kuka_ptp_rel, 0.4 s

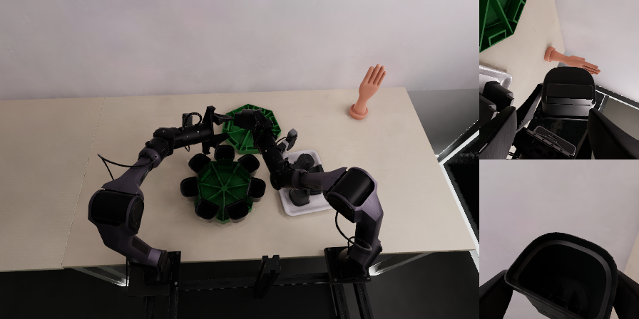R joints 46 113 -52 29 -59 75, 413 -15 242, 93 35 6, 5 4 -100, 80. L joints -14 92 -60 -85 40 1, 389 83 251, 50 -78 -38, 41 -17 90, 62. Camera -178 41 1010, 50 0 -86, -1 -100 -1

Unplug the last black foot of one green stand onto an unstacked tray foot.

R: PTP_REL {A1 0.21, A2 -1.08, A3 1.76, A4 1.63, A5 -1.30, A6 0.41}
R: GRIP(60.2)
L: PTP_REL {A1 -1.02, A2 1.02, A3 -0.54, A4 -1.13, A5 -1.06, A6 0.68}
L: GRIP(61.8)
